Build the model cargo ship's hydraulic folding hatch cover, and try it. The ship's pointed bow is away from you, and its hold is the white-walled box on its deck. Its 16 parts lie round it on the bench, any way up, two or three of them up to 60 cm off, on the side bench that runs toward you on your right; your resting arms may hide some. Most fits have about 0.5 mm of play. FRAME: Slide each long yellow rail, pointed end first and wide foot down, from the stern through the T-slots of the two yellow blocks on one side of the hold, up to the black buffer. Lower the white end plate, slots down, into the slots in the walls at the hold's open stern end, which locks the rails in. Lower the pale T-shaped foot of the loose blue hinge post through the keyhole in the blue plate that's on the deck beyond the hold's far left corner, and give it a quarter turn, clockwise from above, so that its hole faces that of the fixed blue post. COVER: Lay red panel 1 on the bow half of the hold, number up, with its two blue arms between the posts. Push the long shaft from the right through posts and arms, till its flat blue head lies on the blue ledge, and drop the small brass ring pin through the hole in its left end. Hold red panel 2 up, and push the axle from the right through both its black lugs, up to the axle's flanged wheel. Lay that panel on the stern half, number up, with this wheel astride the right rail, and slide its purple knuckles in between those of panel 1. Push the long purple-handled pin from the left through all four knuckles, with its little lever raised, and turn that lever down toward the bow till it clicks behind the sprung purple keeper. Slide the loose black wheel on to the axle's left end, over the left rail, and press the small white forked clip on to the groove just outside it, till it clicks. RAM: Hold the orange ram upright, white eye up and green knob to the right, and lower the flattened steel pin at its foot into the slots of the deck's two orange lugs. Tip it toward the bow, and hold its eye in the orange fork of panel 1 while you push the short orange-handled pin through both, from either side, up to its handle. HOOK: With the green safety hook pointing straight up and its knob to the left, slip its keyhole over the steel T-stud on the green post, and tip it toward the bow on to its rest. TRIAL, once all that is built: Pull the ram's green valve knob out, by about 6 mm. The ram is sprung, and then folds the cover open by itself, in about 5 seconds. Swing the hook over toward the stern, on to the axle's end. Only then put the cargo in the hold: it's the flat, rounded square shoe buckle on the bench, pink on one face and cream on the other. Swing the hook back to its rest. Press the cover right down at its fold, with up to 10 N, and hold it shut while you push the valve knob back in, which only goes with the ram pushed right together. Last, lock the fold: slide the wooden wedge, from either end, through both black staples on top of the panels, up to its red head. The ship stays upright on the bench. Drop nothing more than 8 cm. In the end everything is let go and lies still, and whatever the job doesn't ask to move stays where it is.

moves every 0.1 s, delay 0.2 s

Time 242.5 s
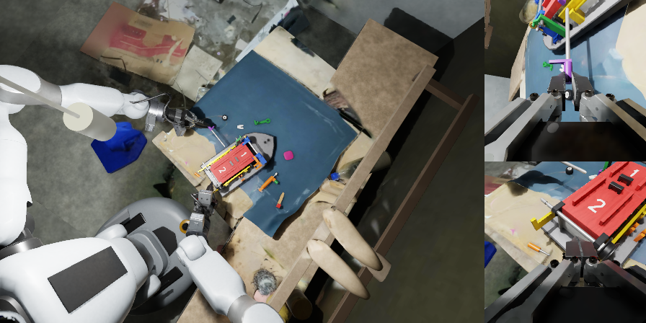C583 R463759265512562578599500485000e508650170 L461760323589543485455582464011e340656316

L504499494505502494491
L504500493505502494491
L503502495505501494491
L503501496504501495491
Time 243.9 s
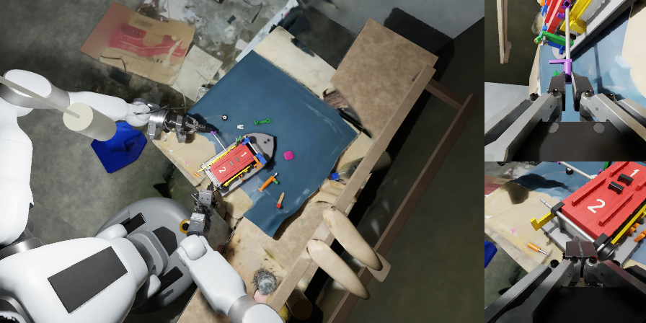C583 R464759266512562578599500485000e509650169 L463760320593534486464589474011e342660316

R505500501
R506500501
R505499501
R506499501
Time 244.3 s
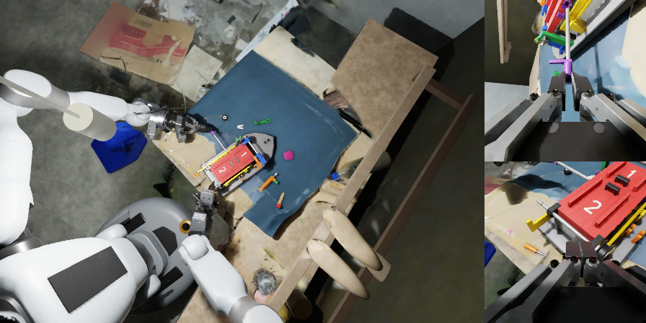C583 R465759266511562578599500486000e509649169 L463760320593534486464589474011e342660316

R504500500
R503500500
R502500500
R502500500
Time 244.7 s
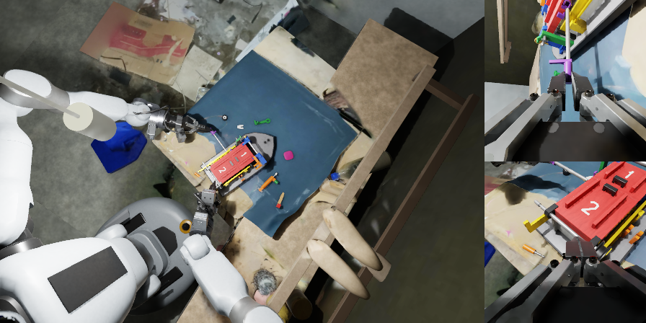C583 R466759266512562578599500485000e509649168 L463760320593534486464589474011e342660316

R502500500
R502500500
R502500500
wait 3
L502500499499500502491
L503499497499500504491
L504497495499500504491
L504497494499500503491
L502499496
L501500497
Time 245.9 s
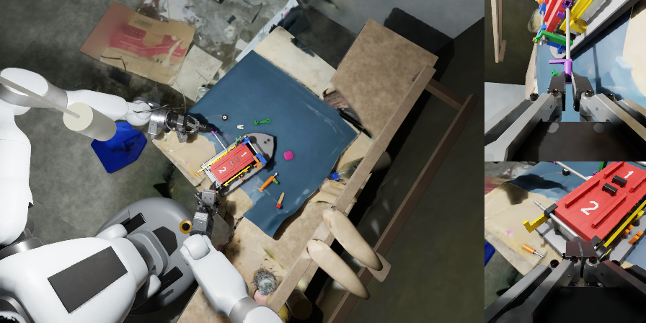C583 R466759266512562578599500485000e509649168 L464760319591539486459587473011e342658316

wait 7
L500500498
L501500498
L502500497499500501491
L502500497
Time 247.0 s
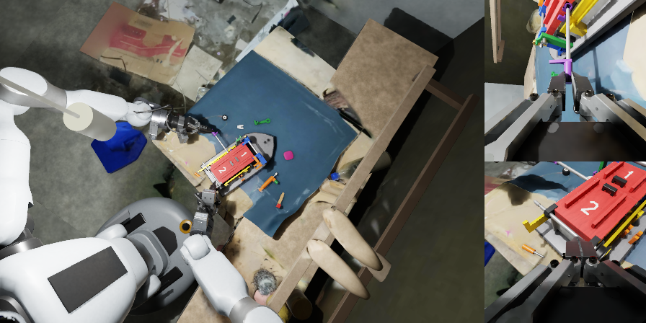C583 R466759266512562578599500485000e509649168 L465759318591539486459587473011e342658316

L503499497
L502499497
L502499496
L503499496500500501491
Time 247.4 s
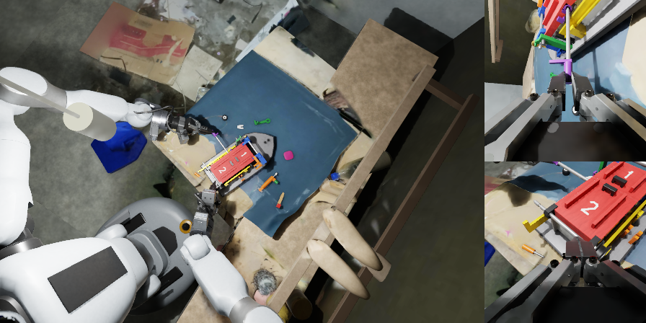C583 R466759266512562578599500485000e509649168 L465760317591540486458586472011e342658316

L503500497
L502500497
L502500497
L502500497499499500491
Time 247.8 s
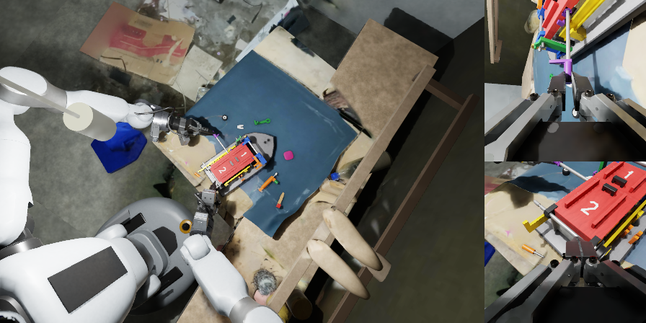C583 R466759266512562578599500485000e509649168 L466760316590540486457586472011e342657316

L502500496
L503500496
L503500496
L504499495
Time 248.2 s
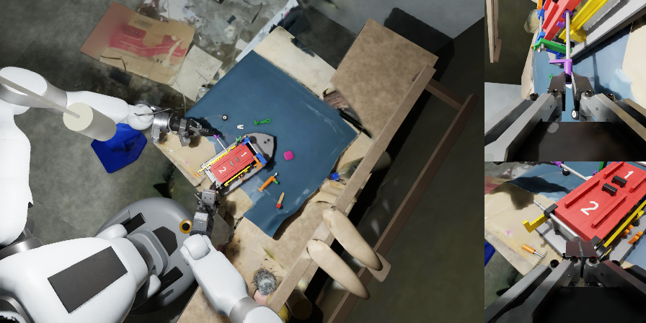C583 R466759266512562578599500485000e509649168 L466760315590541487457586471011e342658316

L500500500
hold
hold
hold
